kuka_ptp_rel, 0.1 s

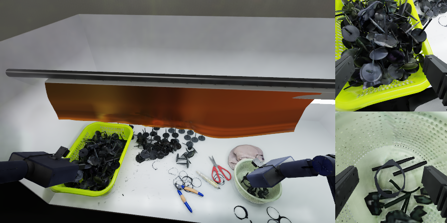R joints -49 75 97 -114 27 98 -24, 620 -350 70, 39 19 -90, 46 -89 1, 55. L joints 26 88 -68 -118 -11 106 -9, 589 317 212, 58 -21 -79, -35 -94 -1, 60. Base. Camera 292 -1 698, 76 0 -65, -1 -100 0

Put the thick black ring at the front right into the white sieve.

R: PTP_REL {A1 -1.99, A2 1.35, A3 0.15, A4 -5.49, A5 -2.16, A6 1.26, A7 4.12}
R: GRIP(56.3)
L: GRIP(59.8)
